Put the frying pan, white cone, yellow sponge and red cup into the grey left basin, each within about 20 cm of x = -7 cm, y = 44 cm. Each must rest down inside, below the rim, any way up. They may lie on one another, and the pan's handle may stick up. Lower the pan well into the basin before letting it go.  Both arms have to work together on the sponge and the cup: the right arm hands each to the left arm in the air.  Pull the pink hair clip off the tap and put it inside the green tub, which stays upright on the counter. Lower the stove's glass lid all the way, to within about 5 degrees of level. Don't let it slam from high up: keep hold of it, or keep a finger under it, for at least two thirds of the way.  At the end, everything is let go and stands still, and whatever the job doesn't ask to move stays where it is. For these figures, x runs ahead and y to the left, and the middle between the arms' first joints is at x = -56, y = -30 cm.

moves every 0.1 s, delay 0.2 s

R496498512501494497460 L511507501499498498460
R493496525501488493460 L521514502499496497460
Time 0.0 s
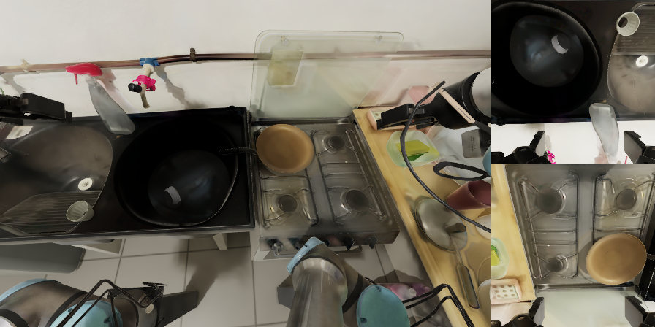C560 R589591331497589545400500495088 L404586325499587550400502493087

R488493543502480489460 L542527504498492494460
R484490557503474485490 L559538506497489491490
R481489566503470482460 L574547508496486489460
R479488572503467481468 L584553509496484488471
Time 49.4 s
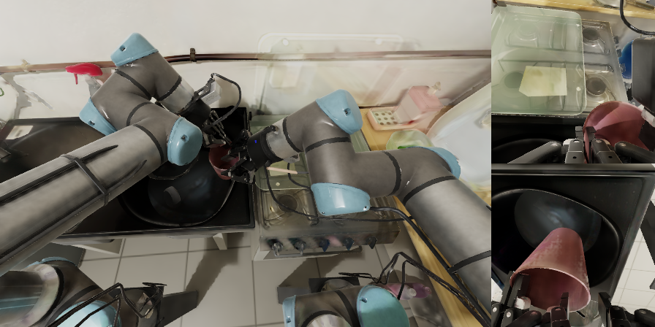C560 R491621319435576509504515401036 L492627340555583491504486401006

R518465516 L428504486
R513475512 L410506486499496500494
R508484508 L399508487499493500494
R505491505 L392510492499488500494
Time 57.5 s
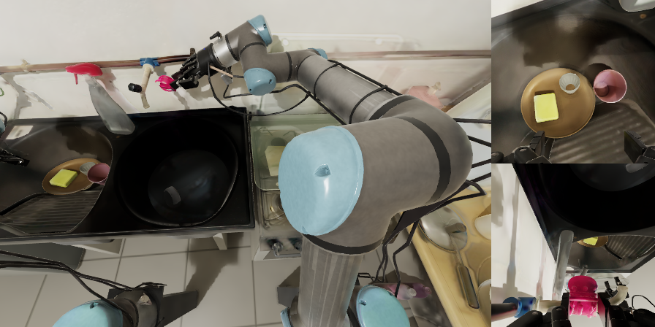C560 R445614392414550496505500400035 L314659343507597523595500470088

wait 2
R513502497500500499490
R527503493500500497490
R553504486500500494490
R575505480500500491490
R593506475501500489490
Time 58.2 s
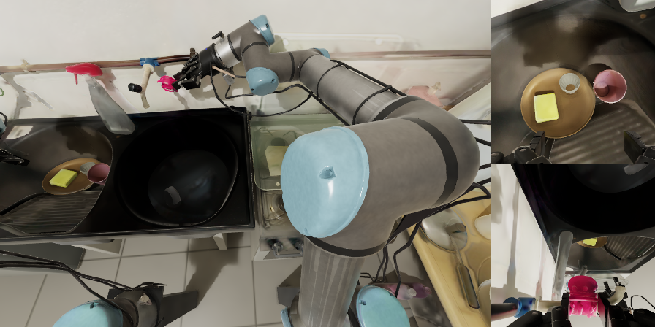C560 R448614392414551496505500400035 L314659343507597523595500470088

R605507472501500487490
R612508472501500486490
R615509473501500485490
R617510476501500483490
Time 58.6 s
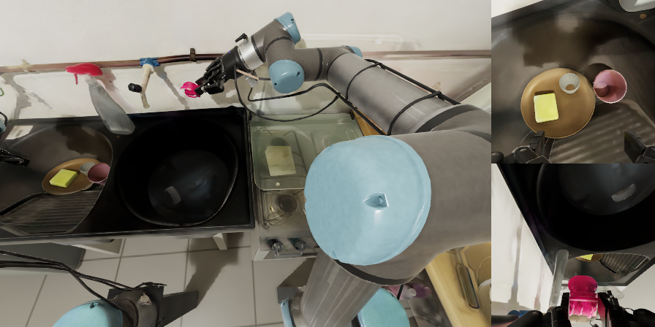C560 R469616387419558496504500400035 L314659343507597523595500470088

R619510478501499482490
R620511482501499481490
R621511484501499481490
R621512486501499480490
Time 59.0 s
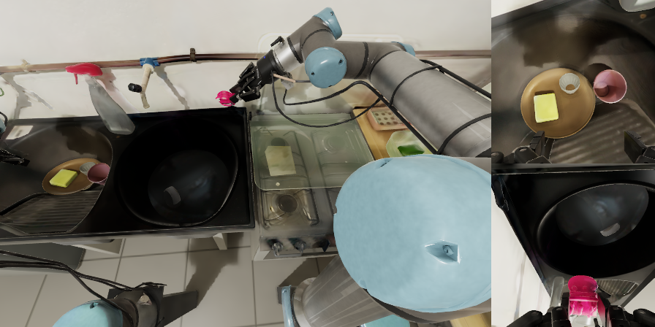C560 R497618381427569497504500400035 L314659343507597523595500470088

R621512487501499480490
R621512488501499480490
R622512488501499480490
R622512488501499480490
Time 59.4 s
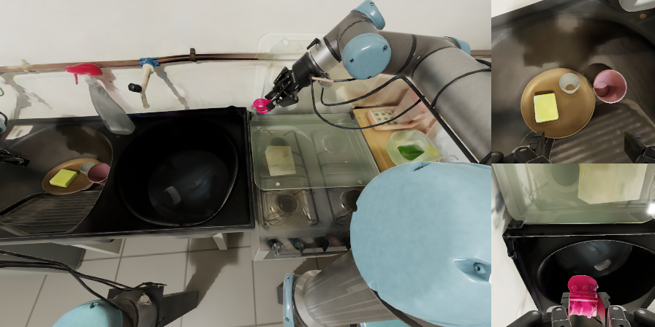C560 R526620377440580498505501400035 L314659343507597523595500470088

R622512489501499479490
R622512489501499479490
R622511489501499479490
R622511489501499479490
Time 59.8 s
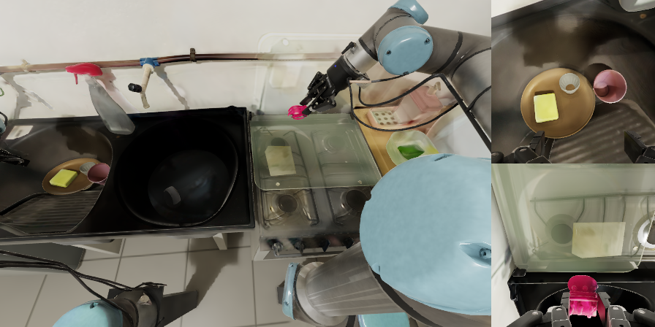C560 R555623375454589498506501400035 L314659343507597523595500470088

R623511489501499480490
R623510490501500480490
R623510490501500480490
R623511490501500479490
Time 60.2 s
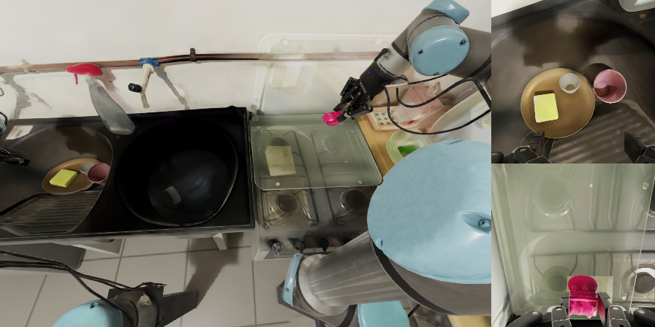C560 R584626372470595498507500400035 L314659343507597523595500470088

R623511490501499479490
R622513491501499481490
R622515492501499483490
R617519496500500488490
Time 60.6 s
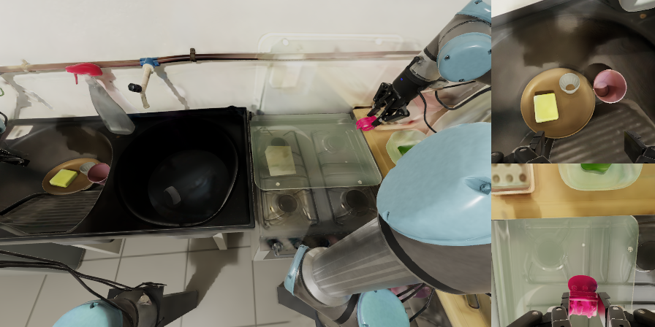C560 R614628369487599499507500400035 L314659343507597523595500470088

R613521499500500491490
R594519501500500495490
R577517502
R552512501
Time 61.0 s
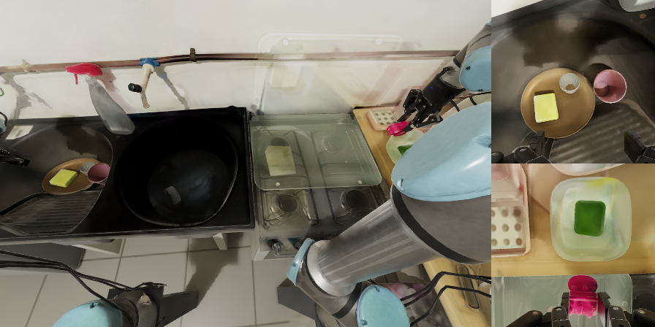C560 R642632368498600500508500400035 L314659343507597523595500470088

R532508501
R518505501
R509503501
R505502501
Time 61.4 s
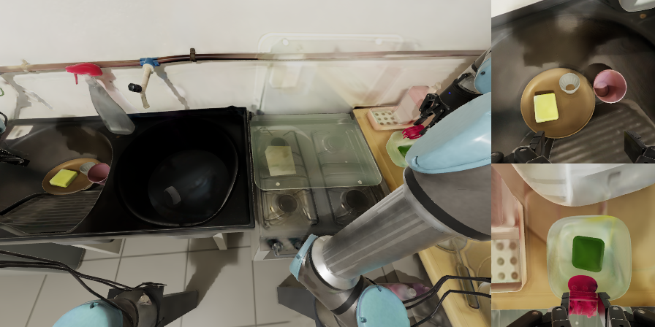C560 R656636368500600500508500400035 L314659343507597523595500470088

R503501501
hold
hold
hold
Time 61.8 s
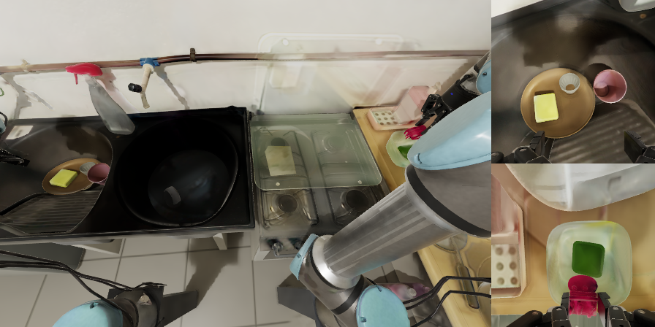C560 R658636368500600500508500400035 L314659343507597523595500470088

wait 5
R499511500
R500522499
R501534500
R502544500
R502544500
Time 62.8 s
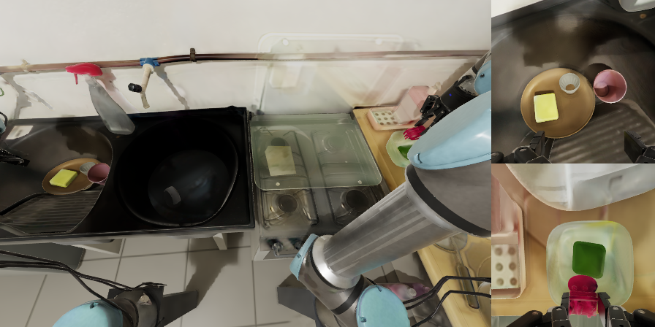C560 R658638368500600500508500400035 L314659343507597523595500470088

R502541500
R502535499
R502531499
R501523499500500500522
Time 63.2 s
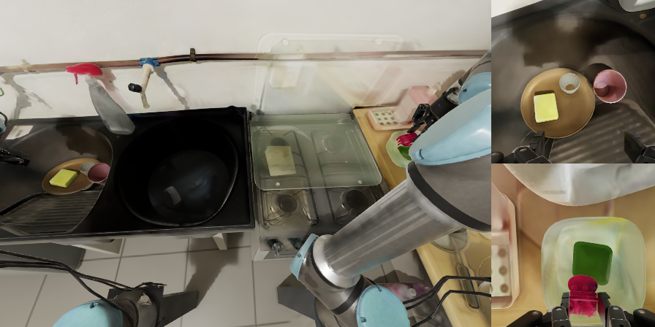C560 R658648368500600500508500400035 L314659343507597523595500470088

R501516499500500500522
R501510499500500500522
R501506500500500500522
R501491500500500500522
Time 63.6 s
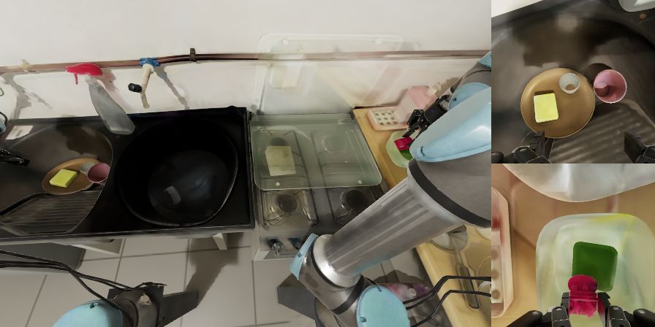C560 R658653368500600500508500400035 L314659343507597523595500470088

R501477500500500500509
R494454494500500500531
R487434488500500500531
R477424479500500500531
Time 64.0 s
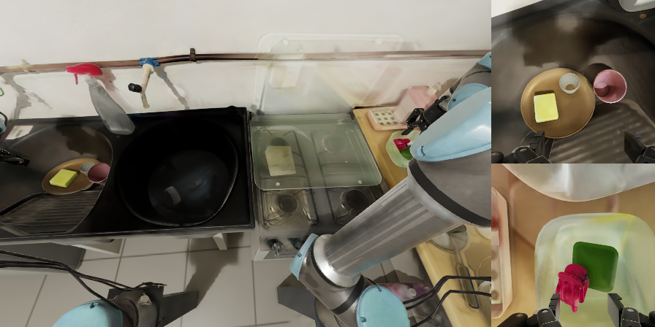C560 R658653368500600500508500400056 L314659343507597523595500470088

R468420472500500500531
R468431473500500500524
R471442475500500500510
R480461483
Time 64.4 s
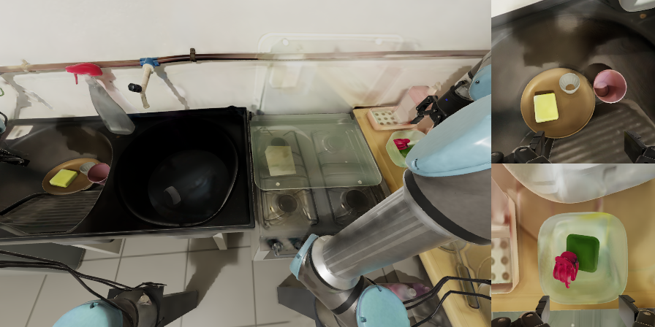C560 R654637364500600500508500400083 L314659343507597523595500470088

R487475489
R493485494
R496491497
R498494499
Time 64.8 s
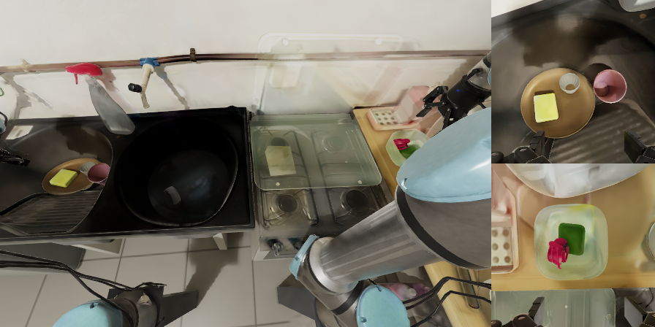C560 R648626359500600500508500400087 L314659343507597523595500470088

R499496499
R499497500
R499498500
hold
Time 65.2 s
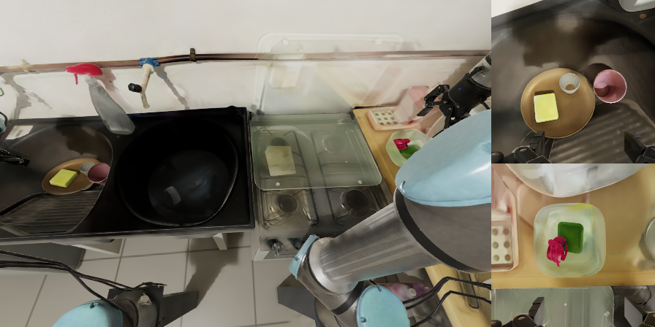C560 R648625359500600500508500400087 L314659343507597523595500470088

hold
hold
hold
hold
